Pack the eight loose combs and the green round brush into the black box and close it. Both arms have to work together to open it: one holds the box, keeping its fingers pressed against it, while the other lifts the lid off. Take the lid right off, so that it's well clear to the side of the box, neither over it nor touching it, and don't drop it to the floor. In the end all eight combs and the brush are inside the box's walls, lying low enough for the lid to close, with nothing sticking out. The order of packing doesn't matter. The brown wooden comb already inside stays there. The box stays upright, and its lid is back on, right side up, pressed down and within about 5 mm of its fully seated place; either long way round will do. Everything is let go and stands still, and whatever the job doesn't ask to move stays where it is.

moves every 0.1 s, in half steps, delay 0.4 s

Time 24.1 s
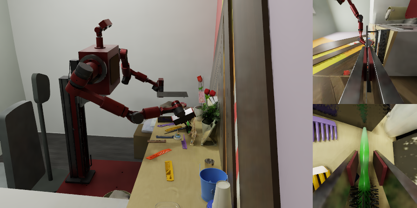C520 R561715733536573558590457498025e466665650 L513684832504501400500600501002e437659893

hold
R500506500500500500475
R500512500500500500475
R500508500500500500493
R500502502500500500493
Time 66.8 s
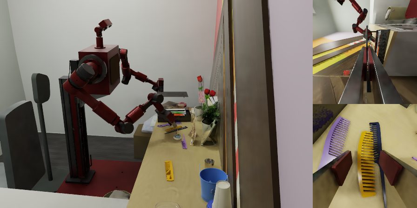C520 R533712720552581526551494414047e449681644 L513684832504501400500600501002e437659893

R500504500
R500504500
R500506500
R500508500
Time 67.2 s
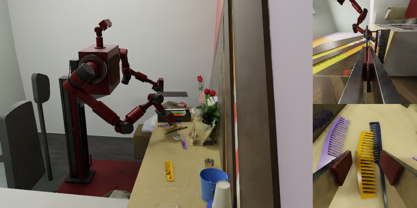C520 R533713720552581526551494414047e448681644 L513684832504501400500600501002e437659893

R500508500
R500506500
R500506500
R502506498
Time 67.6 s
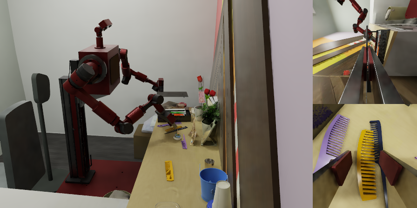C520 R533714720552581526551495414047e448682644 L513684832504501400500600501002e437659893

R500506500
R500508500
R500508500
R500506500
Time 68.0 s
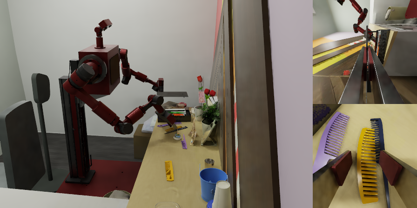C520 R533715720552581526551495414047e448682644 L513684832504501400500600501002e437659893

R500500500
hold
hold
hold
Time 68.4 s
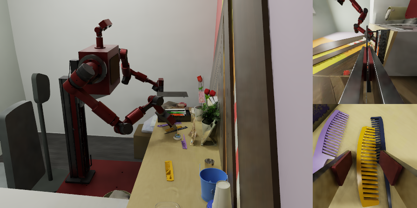C520 R533716720553581527552495414047e447682644 L513684832504501400500600501002e437659893

R500504500500500500474
R500506500500500500474
R500504500500500500487
R500502500500500500487
R500500498500500500487
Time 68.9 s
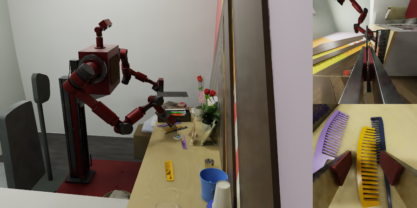C520 R533716720553581527552494415041e447682644 L513684832504501400500600501002e437659893

hold
R500470498
R500440500
R502460500
R500490502
